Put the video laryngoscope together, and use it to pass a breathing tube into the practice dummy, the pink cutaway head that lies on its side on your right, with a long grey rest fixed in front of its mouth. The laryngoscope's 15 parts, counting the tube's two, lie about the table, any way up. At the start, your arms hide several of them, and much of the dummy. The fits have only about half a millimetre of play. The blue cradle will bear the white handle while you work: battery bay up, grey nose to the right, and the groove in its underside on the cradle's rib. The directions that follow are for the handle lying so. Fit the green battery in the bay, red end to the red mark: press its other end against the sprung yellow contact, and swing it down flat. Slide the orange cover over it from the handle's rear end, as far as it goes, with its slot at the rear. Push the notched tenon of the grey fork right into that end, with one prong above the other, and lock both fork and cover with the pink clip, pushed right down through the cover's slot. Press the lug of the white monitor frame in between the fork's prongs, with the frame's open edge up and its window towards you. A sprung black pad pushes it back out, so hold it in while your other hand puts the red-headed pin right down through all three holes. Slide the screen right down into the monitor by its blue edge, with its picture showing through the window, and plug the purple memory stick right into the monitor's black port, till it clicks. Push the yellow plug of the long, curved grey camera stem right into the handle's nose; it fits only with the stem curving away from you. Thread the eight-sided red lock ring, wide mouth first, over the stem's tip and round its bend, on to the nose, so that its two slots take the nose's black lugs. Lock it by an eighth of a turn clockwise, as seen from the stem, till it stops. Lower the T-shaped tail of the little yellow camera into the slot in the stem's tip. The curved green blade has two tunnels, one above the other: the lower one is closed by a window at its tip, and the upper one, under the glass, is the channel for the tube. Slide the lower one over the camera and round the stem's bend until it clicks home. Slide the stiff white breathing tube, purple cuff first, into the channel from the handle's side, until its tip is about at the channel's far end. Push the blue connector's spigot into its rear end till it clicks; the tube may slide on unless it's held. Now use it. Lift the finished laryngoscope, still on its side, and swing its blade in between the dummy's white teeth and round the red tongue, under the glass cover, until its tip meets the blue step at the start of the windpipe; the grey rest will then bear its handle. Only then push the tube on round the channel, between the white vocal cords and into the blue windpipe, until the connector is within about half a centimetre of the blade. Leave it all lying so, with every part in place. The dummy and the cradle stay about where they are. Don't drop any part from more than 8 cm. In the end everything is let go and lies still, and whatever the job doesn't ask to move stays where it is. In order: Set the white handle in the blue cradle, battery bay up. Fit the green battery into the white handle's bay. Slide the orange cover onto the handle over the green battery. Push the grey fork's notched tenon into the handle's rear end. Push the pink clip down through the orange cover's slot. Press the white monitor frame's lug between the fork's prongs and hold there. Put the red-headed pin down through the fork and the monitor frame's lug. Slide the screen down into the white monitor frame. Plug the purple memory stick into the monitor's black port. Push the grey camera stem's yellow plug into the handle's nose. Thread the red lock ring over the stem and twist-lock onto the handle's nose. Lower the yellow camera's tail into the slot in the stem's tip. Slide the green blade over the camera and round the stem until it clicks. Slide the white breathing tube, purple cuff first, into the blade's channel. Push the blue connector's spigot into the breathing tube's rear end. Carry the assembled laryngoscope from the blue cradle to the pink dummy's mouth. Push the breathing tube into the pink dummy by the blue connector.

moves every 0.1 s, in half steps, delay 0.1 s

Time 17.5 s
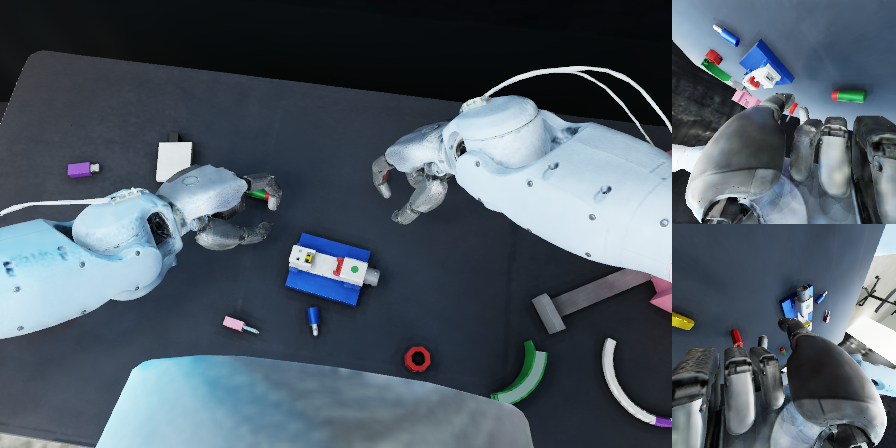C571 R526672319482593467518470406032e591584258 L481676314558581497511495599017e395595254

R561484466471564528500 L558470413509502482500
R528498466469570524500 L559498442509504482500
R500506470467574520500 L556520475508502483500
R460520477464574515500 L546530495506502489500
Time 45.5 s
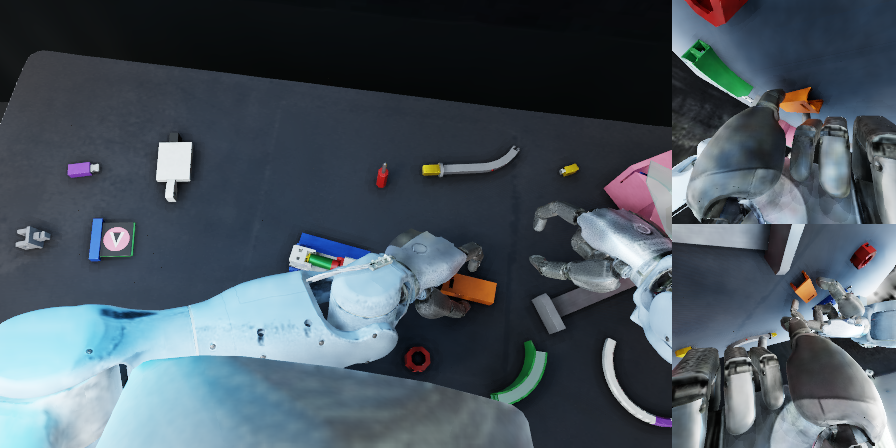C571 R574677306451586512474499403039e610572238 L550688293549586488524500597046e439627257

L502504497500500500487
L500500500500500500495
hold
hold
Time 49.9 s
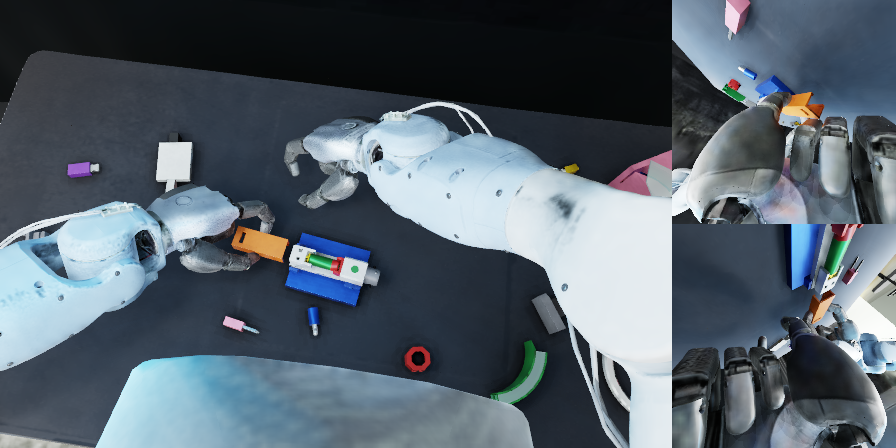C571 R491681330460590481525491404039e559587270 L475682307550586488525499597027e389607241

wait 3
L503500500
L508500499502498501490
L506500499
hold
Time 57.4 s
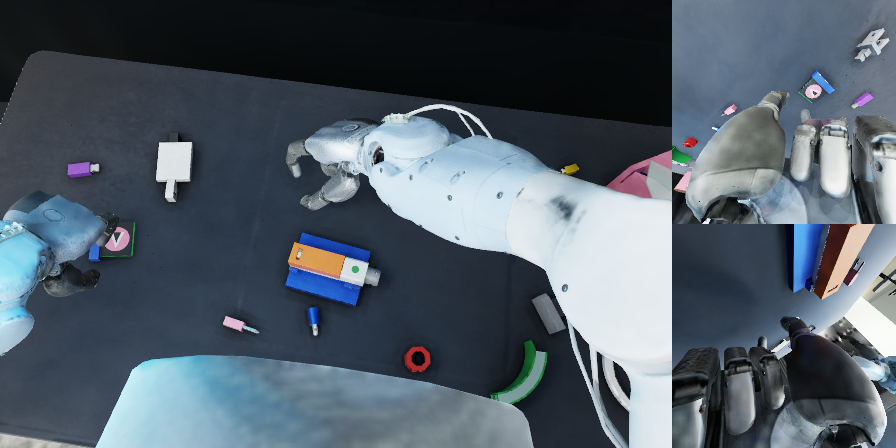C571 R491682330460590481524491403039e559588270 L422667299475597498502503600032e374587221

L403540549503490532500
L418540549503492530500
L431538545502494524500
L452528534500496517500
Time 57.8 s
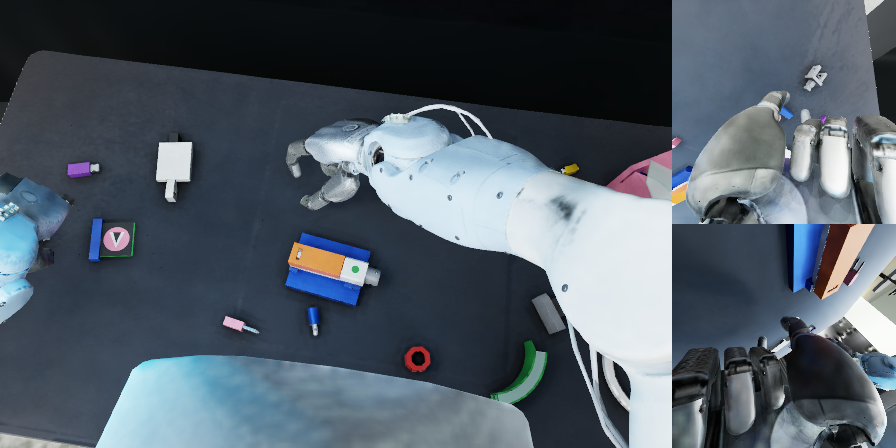C571 R491682330460590481524491403039e559588270 L402675309454589497495500600032e376590226

L468520523500498513500
L483510512501498506500
L496502505
L500500500
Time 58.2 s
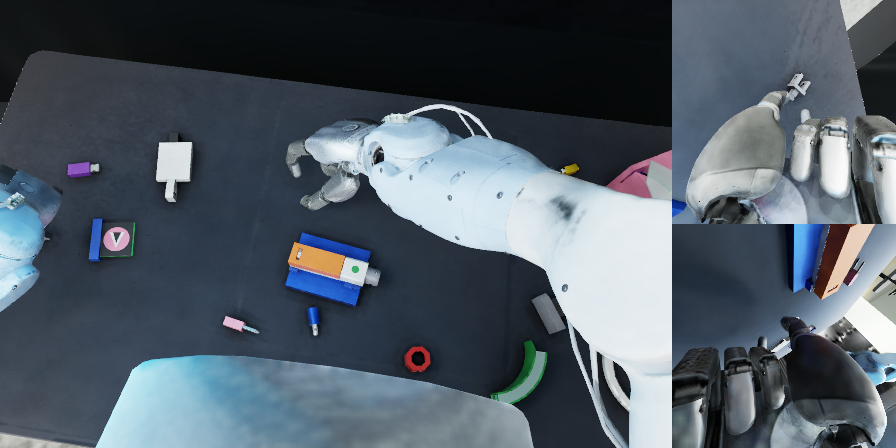C571 R491682330460590481524491403039e559588270 L396679313448585497493500600032e378593230

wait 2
L497510500
L493522500
L490534500500496500494
L487542500500494500494
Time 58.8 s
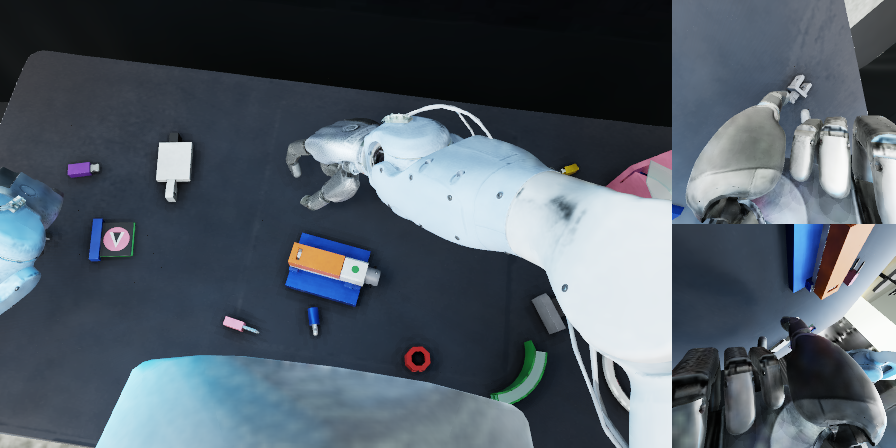C571 R491682330460590481524491403039e559588270 L395682313448585496492499600031e378594230

L490536500
L493526500
L496512499500500500486
L498504499499500502486
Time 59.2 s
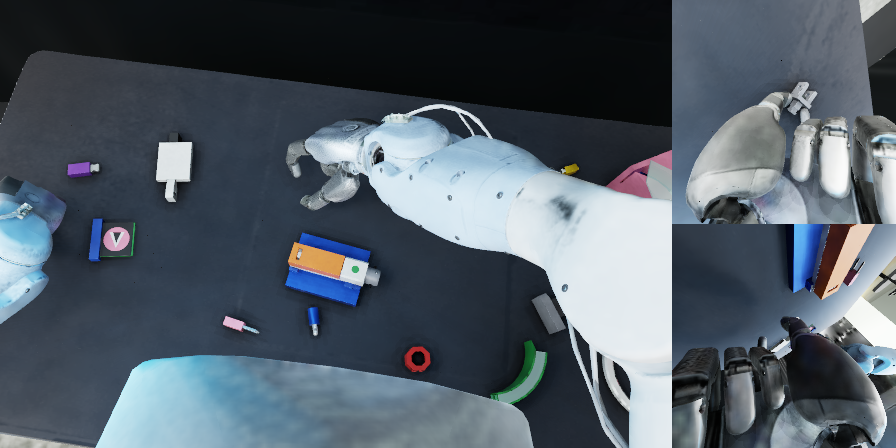C571 R491682330460590481524491403039e559588270 L393689313448585495490499599021e380596232

hold
hold
hold
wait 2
L500500500500500500489
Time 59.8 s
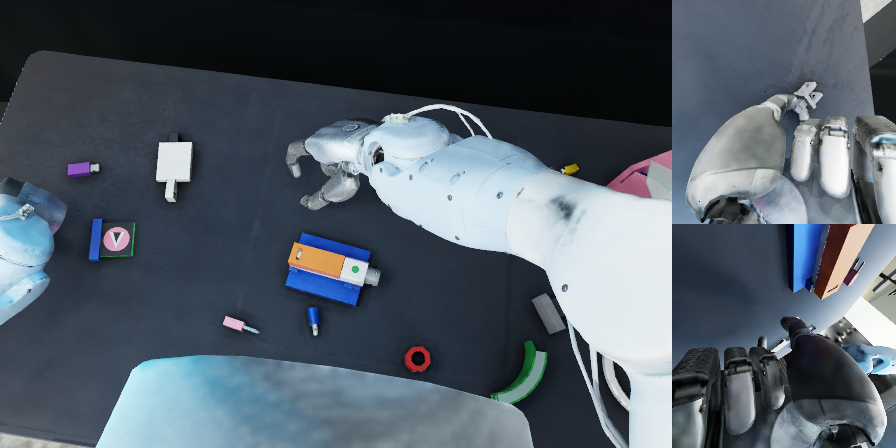C571 R491682330460590481524491403039e559588270 L393689313448585495490500599010e380596232

L500500500500500500489
L500500500500500500495
L500500500500500500495
L500500500500500500495
L500490500
L500478500
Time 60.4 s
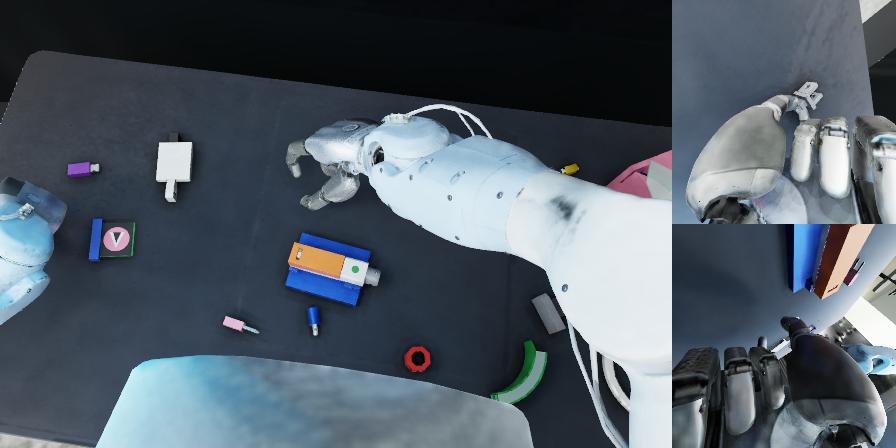C571 R491682330460590481524491403039e559588270 L393689313448585495490500599007e380596232

L500470500
L500466500
L500474500
L500480500
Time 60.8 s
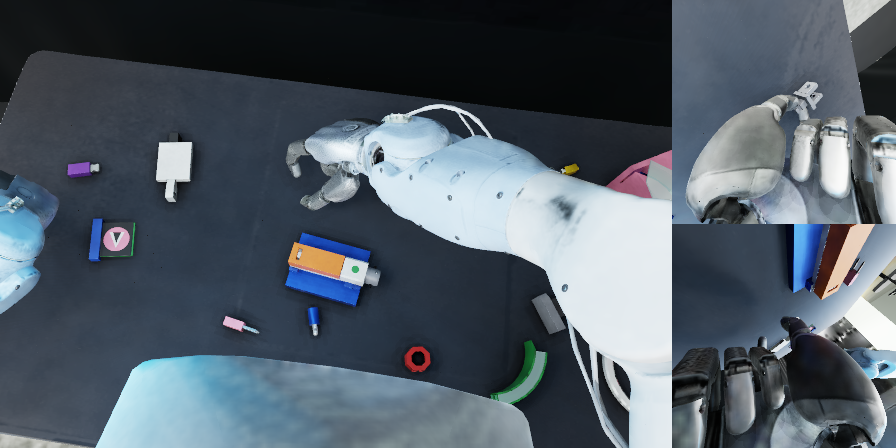C571 R491682330460590481524491403039e559588270 L393683313447585495490500599007e378594231

L500490500
Le498506493
Le499508494
L501504496
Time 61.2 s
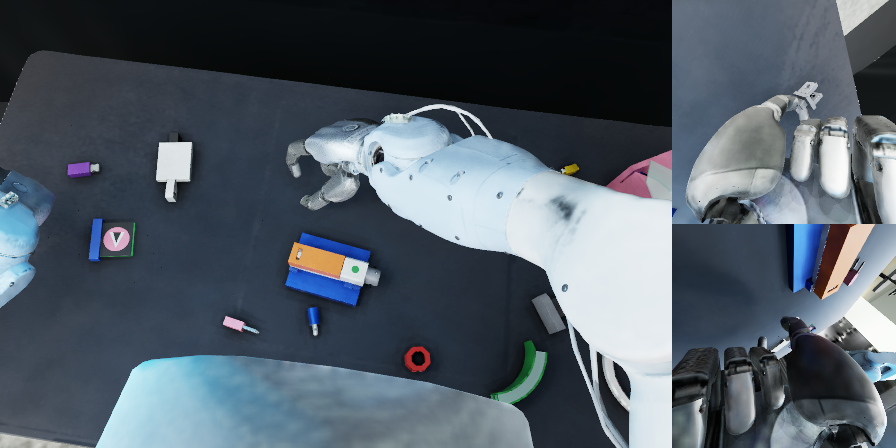C571 R491682330460590481524491403039e559588270 L393681313448585495490500599007e378594229

hold
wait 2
L526488492499504492495
L553478483495506484495
L584468471492508474495
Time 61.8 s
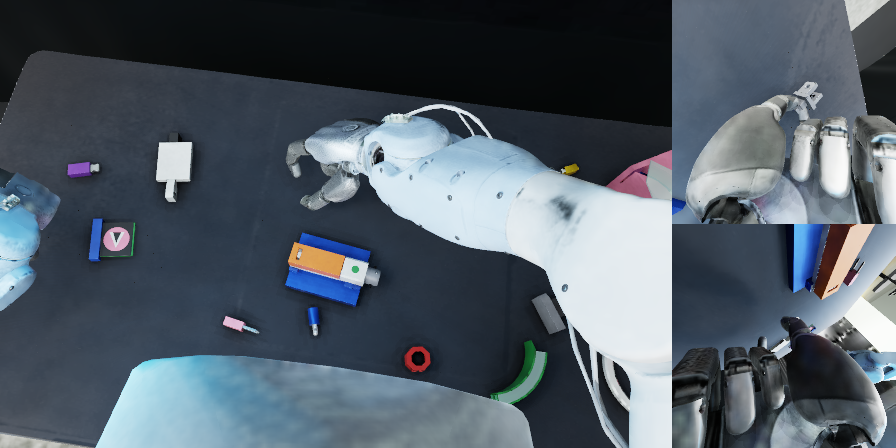C571 R491682330460590481524491403039e559588270 L397680311451587495492501600007e377593228

L606460465490510467495
L610462463488510466495
L613466463488512466495
L616476459489512464495
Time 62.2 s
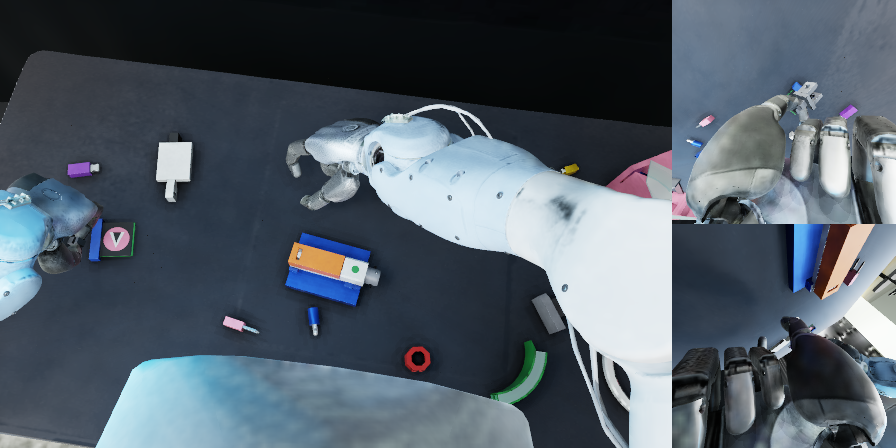C571 R491682330460590481524491403039e559588270 L420672304473596490500510599007e376591226

L619486459489512464495
L619494459488512463495
L621498459488512463495
L621500459488512463495
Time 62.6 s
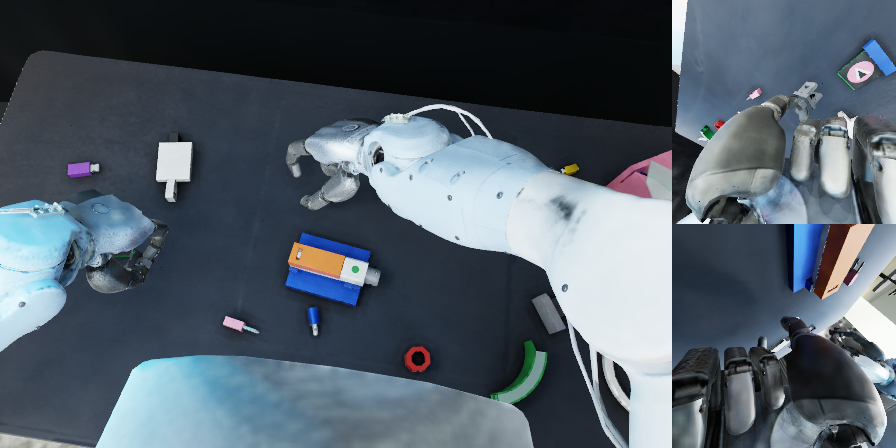C571 R491682330460590481524491403039e559588270 L445669295498599483513517598007e377592228

L624498458488512463495
L624500458488512463495
L623502457488514463495
L620508458488514463495
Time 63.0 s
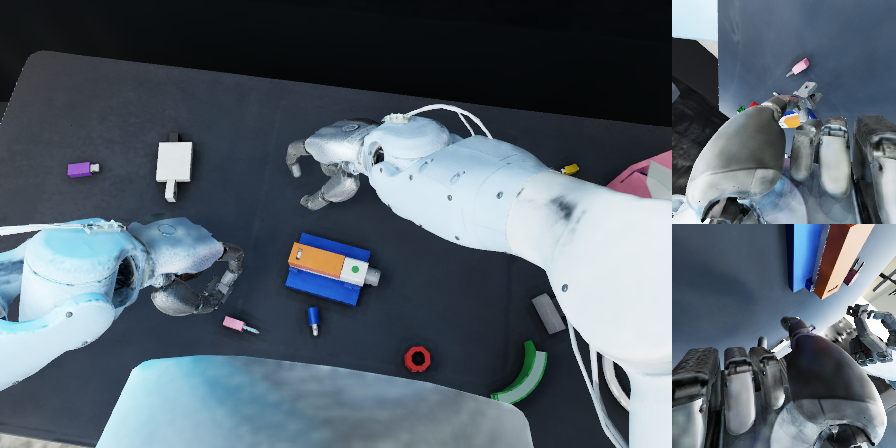C571 R491682330460590481524491403039e559588270 L470668286523594473527520594007e381599234

L620516460488512463495
L619526459489512464495
L620534458488512466495
L606534462488510469495
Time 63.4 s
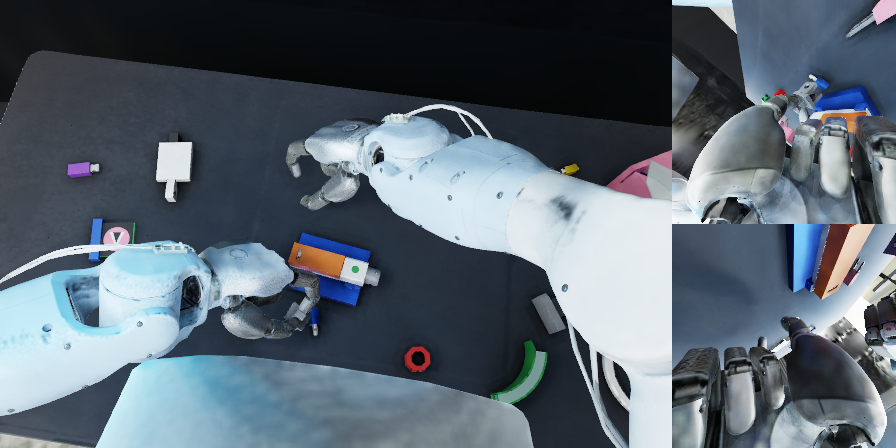C571 R491682330460590481524491403039e559588270 L495673278543582463540519590007e389609240

L594532465489510472495
L569524475493508480495e544532521
L550516480496506485495e532520517
L524506495499502492495
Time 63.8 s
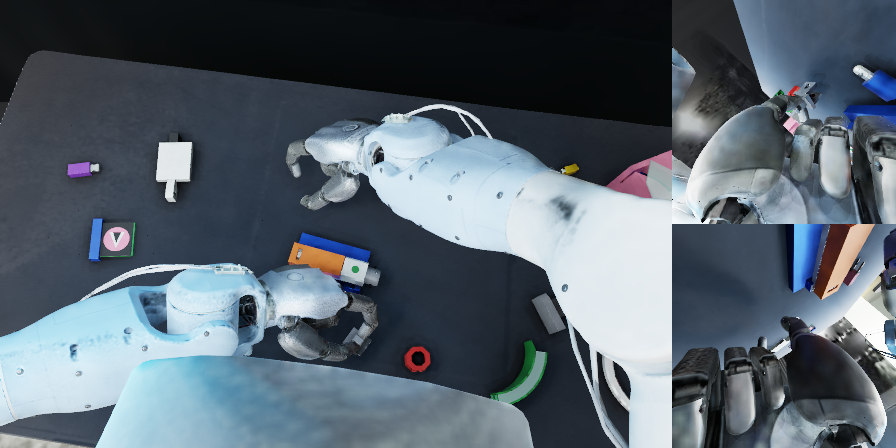C571 R491682330460590481524491403039e559588270 L512679272555571455549517586007e399619245

L507502498
hold
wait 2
L500506500
L500514500
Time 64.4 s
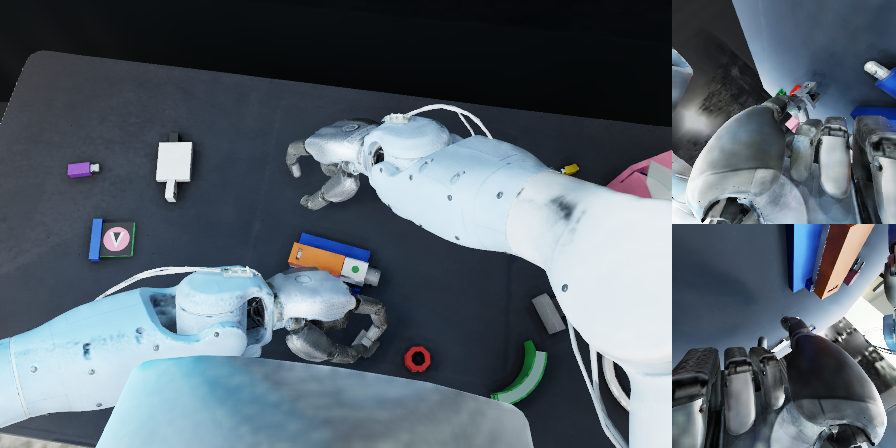C571 R491682330460590481524491403039e559588270 L514679272556569454550516585007e401620245

L500518500502500501495
L500516500
L500510500
L500502497
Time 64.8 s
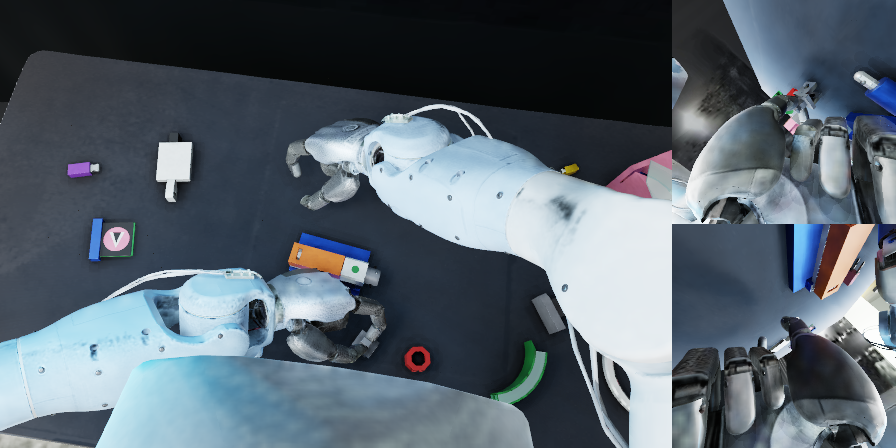C571 R491682330460590481524491403039e559588270 L514682272556570455549516585007e402621245

L500500497
hold
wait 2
L499502502502500501517
L499500502502500501517
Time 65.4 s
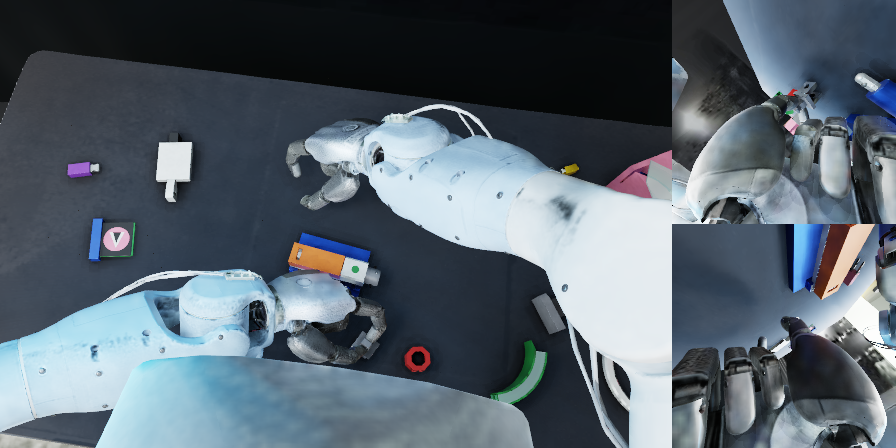C571 R491682330460590481524491403039e559588270 L514683271556570455550516585007e402621245

L500500500500500500513
hold
hold
hold
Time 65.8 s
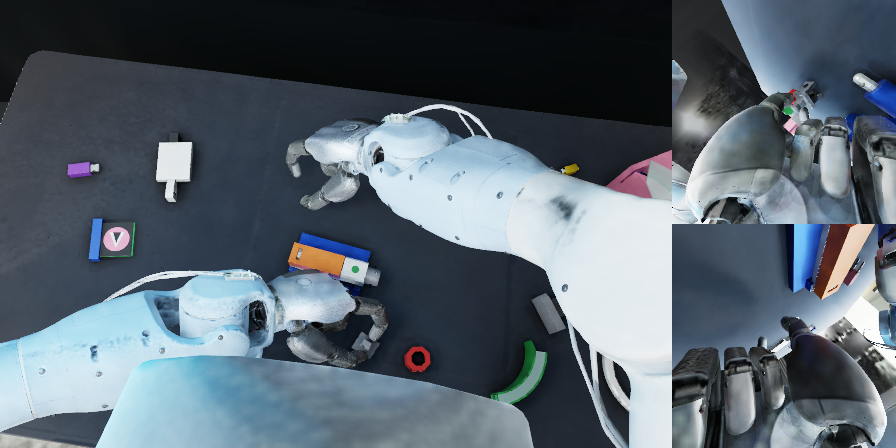C571 R491682330460590481524491403039e560586269 L514683272556570455550515585020e402621245

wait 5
R506476489501496498500
R510450477501492498500
R518420469504488498500 L495486504
R523400460505484496500 L490472510
R526402452507480498500 L476458522
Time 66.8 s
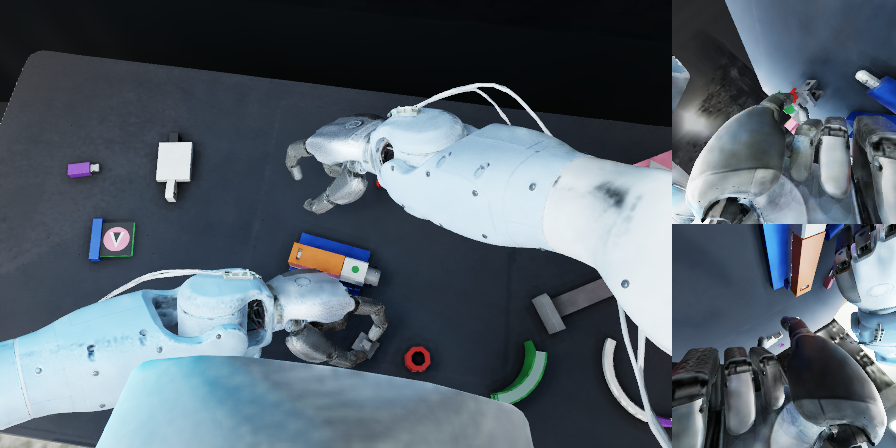C571 R493669324463591480532492405039e565575268 L513681272556570455550516585020e401620245

R529414444507478498500e552424467 L466452529
R536436429508472496500e552436464 L443462549
R539454419508468496500 L423474565
R543480410508466496500 L425482563
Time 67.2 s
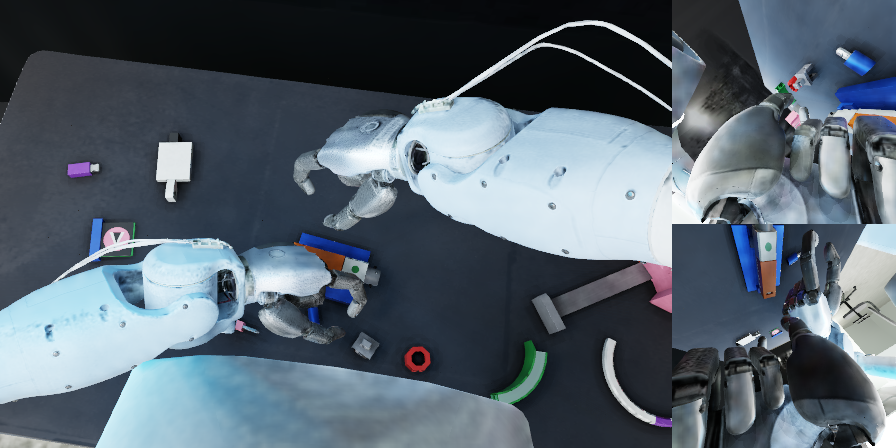C571 R500653310469593478549496413039e575559262 L504672280556570455550515585020e396614245

R545500407509464494500 L433484555
R541526413508466496500 L450488540
R536544422507468498500 L464490531
R531570433505474496500 L484496515
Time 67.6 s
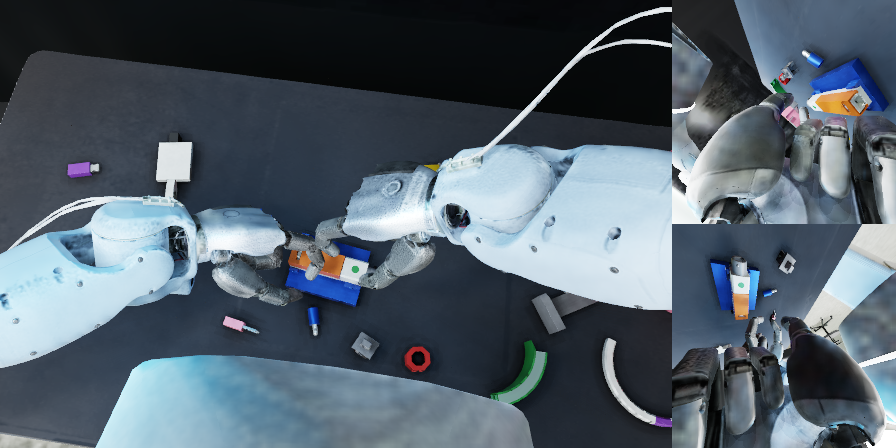C571 R507654293478595477568498426039e580553256 L492669290556570455550515585020e392609244

R525588444505480496500 L495498504
R522590451504482498500
R519582459503484500500
R512562471501490498500
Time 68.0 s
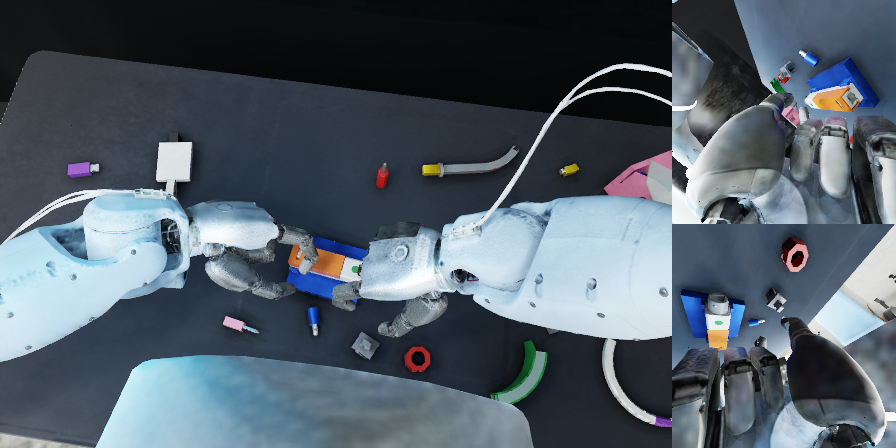C571 R514673280484596478580500440039e579561260 L490669292556570455550515586020e392609244

R507544480501494498500
R503520490
R501506496
hold
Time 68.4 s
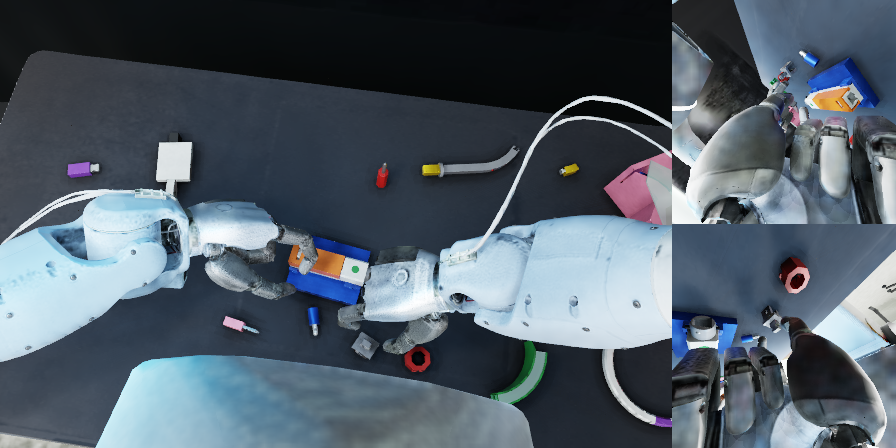C571 R515680276485597478582500443039e577566263 L490669292556570455550515585020e392609244

hold
R498512499
R497522498
R496536495500498500495
R496544495500498500495
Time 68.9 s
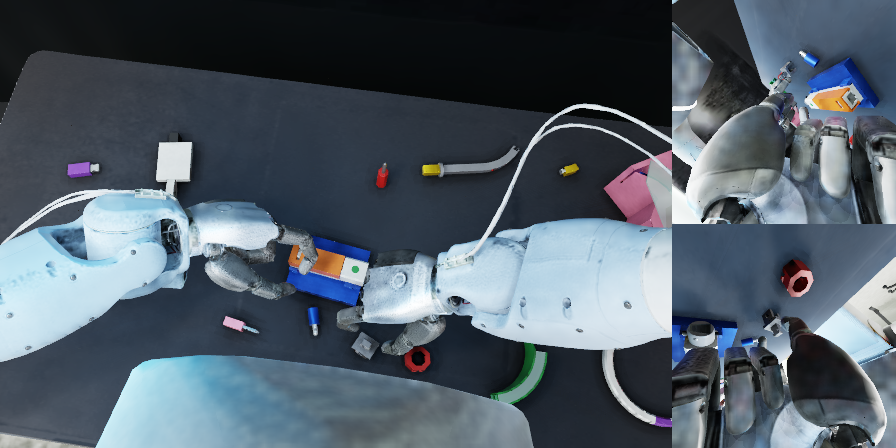C571 R515684276485597478583500444039e577568264 L490669292556570455550515585020e392609244

R498536493
R496526495
R497514498500500500486
R500504497500500500486
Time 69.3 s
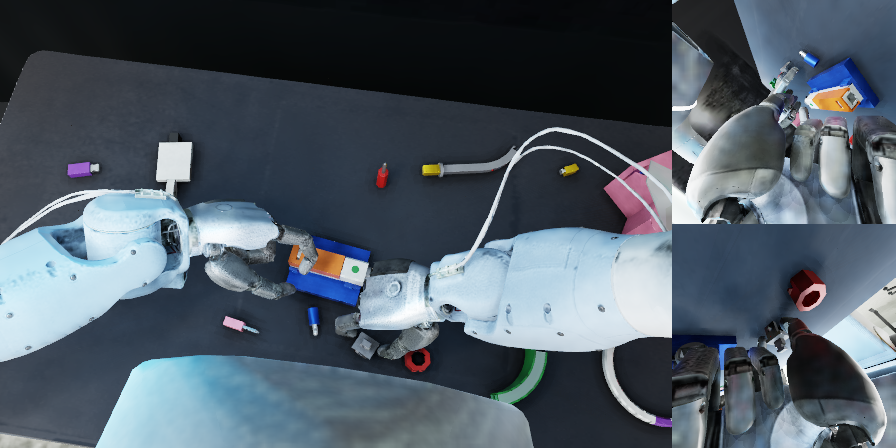C571 R514690275486597478583500444036e575574265 L490669292556570455550515585020e392609244

R500500500500500500495
hold
hold
hold
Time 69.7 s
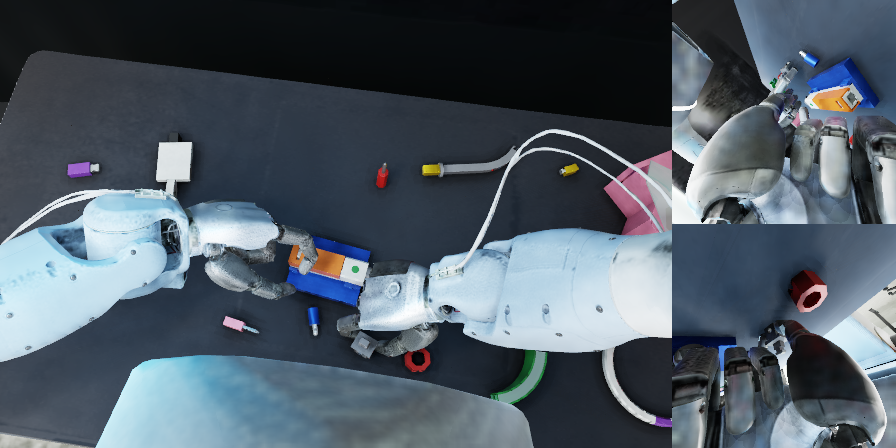C571 R514691275486597478583500444021e574574266 L490669292556570455550515585020e392609244

hold
R500500500500500500479
R500500500500500500479
R500500500500500500483
R500500500500500500483
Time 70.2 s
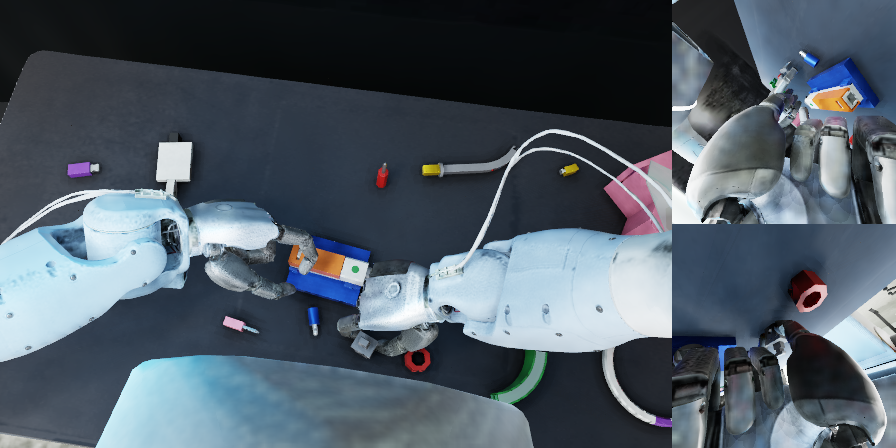C571 R514691275486597478583500444019e574574266 L490669292556570455550515585020e392609244

R500500500500500500483
R500490500
R500480500
R502470501
R502466501
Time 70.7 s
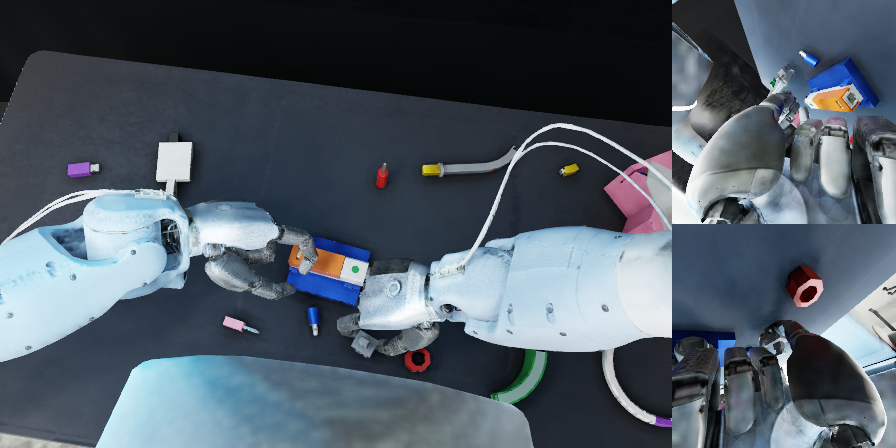C571 R514688275486597478583500444019e575572265 L490669292556570455550515585020e392609244

R502474501
R500482500
R500490500
hold
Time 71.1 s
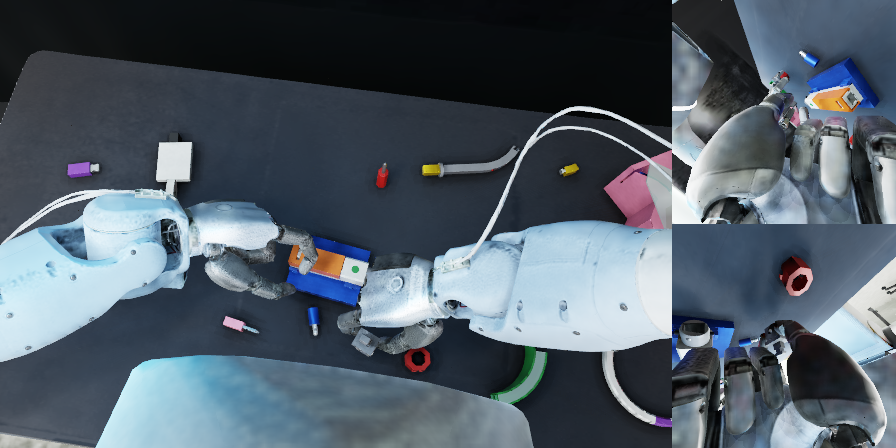C571 R514683275486597478583500444019e576568264 L490669292556570455550515585020e392609244

hold
hold
R500486500489518502490
R500472500479536502490
R500460500469554502490
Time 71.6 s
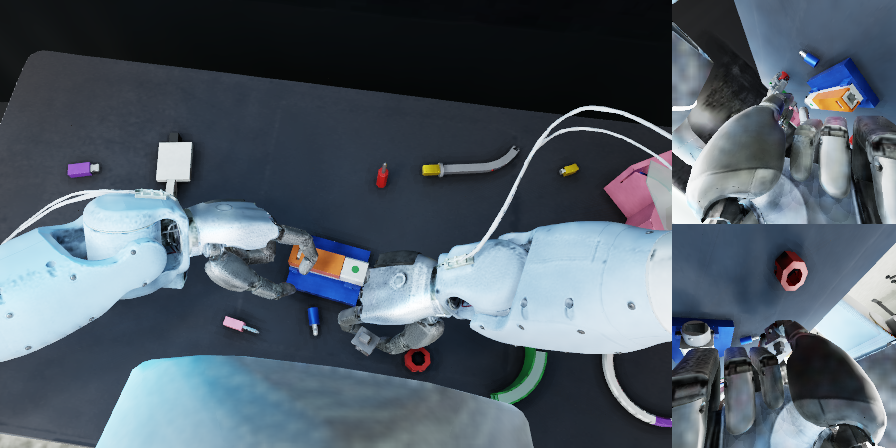C571 R514681275483595474577497437019e579567262 L490669292556570455550515585020e392609244

R499450502458568503490
R499458502451570505490
R499468502450568507490
R499476502446564509490
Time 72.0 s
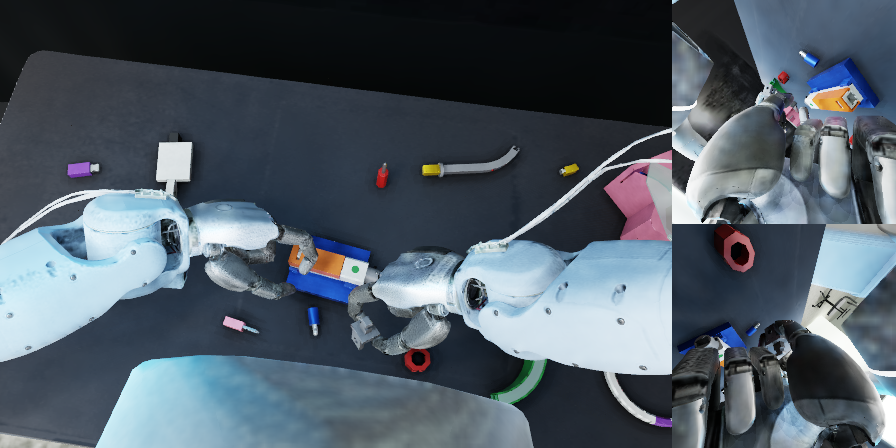C571 R514672275463583457540473412019e589565256 L490669292556570455550515585020e392609244

R499480502443564512490
R500486500443562512490
R498488499442562514490
R498490499441562515490
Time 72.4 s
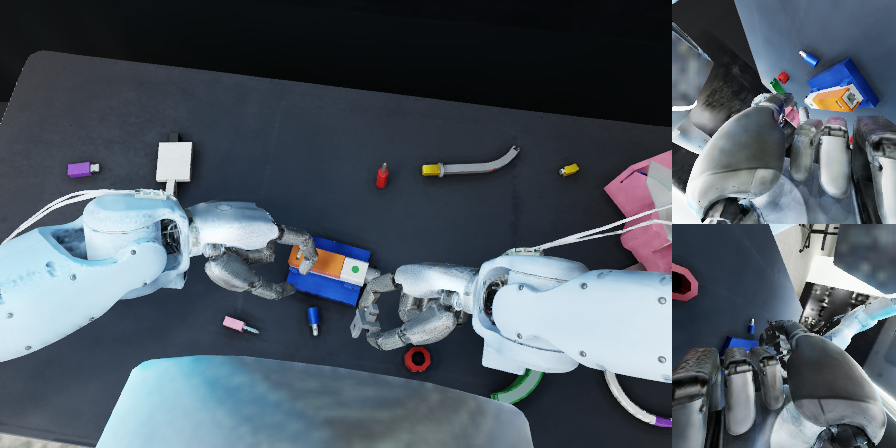C571 R514668275434558452502438422019e598569250 L490669292556570455550515585020e392609244

R498492499441560515490
R500496500442560517490
R500498500441560518490
R500502500441558518490
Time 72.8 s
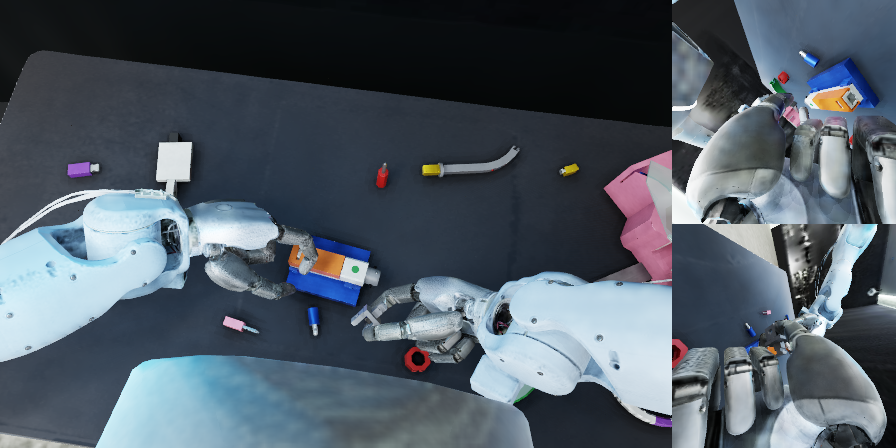C571 R513666275409529469484409461019e605576245 L490669292556570455550515585020e392609244

R498504499441558518490
R498506499438558519490
R500508500437556520490
R500510500436552519490
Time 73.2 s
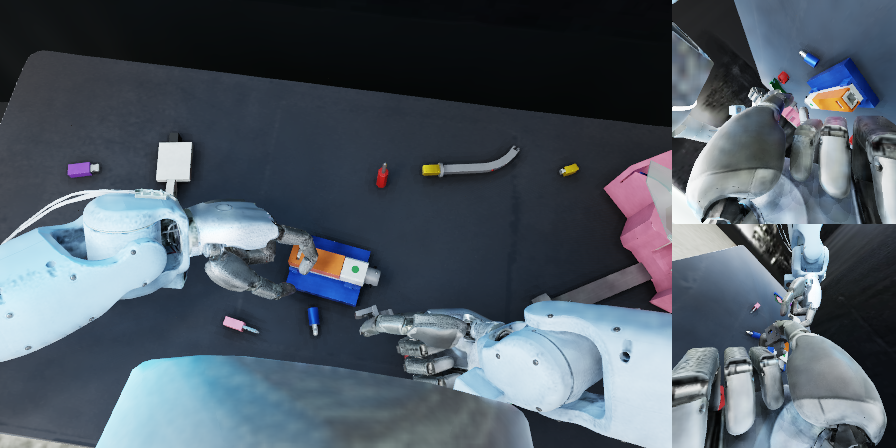C571 R512667275400508504492401512019e610582240 L490669292556570455550515585020e392609244

R500512497436552519490
R498516499434550521490e510534480
R498520499434548521490
R500524497432548521490
